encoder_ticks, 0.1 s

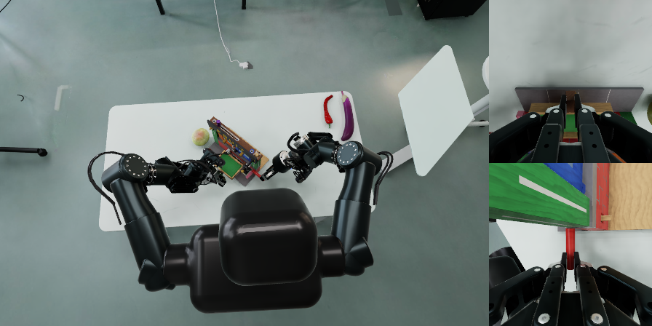R joints 90 -17 -43 71 122 -27 -29, 319 -76 74, -17 52 -84, 61 -61 -51, 12. L joints -94 22 40 -99 59 -9 17, 345 109 78, 27 -28 -92, 71 71 -1, 12. Camera 9 17 1214, 31 -1 -95, -7 -100 -1
3071,1855,1562,2860,3435,1740,1718,12,981,2293,2508,919,2723,1943,2243,12

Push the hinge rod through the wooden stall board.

3070,1858,1565,2856,3436,1743,1719,0,981,2293,2508,919,2723,1943,2244,0
